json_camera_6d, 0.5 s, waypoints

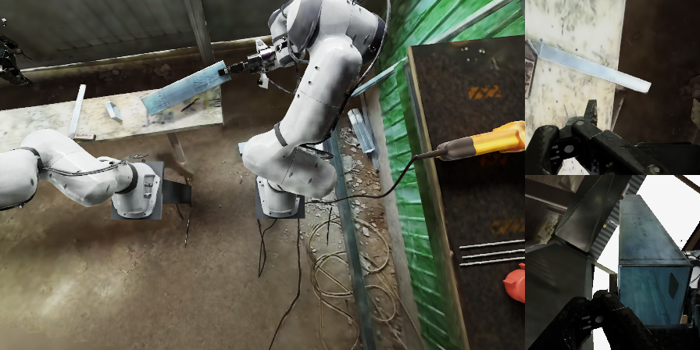R -169 -417 944, -96 28 -1, 13 41 -90, 52. L -809 -358 810, -1 12 99, -27 -96 12, 88. Camera 946, 0 -12 -99
{"right": {"position": [-0.169, -0.417, 0.944], "rotation": [0.250, 0.869, 0.427, 0.130, 0.407, -0.904], "gripper": 0.052}, "left": {"position": [-0.809, -0.358, 0.810], "rotation": [-0.962, 0.268, -0.042, -0.272, -0.955, 0.117], "gripper": 0.088}}

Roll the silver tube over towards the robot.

{"right": {"position": [-0.196, -0.408, 0.945], "rotation": [0.175, 0.668, 0.724, 0.207, 0.694, -0.690], "gripper": 0.012}, "left": {"position": [-0.809, -0.358, 0.810], "rotation": [-0.964, 0.263, -0.044, -0.266, -0.957, 0.118], "gripper": 0.088}}
